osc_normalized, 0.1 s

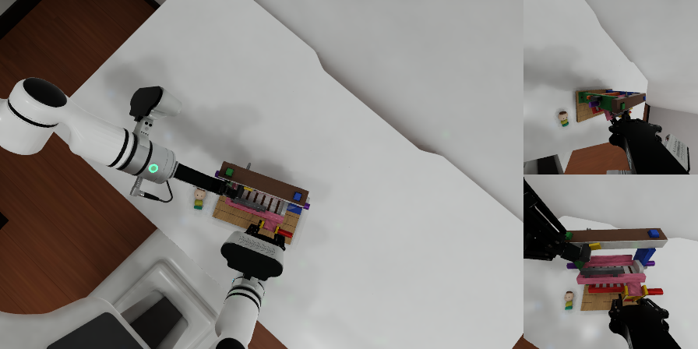R 312 -41 89, 53 21 -82, 39 -92 1, 36. L 315 57 207, 28 -65 -71, 28 -65 71, 0. Camera 319 -14 843, 9 9 -99, 68 -73 0

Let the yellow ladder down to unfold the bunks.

[-0.002, -0.002, -0.038, 0.002, 0.000, -0.004, 1.00, -0.005, 0.019, 0.001, 0.000, 0.000, 0.000, 1.00]
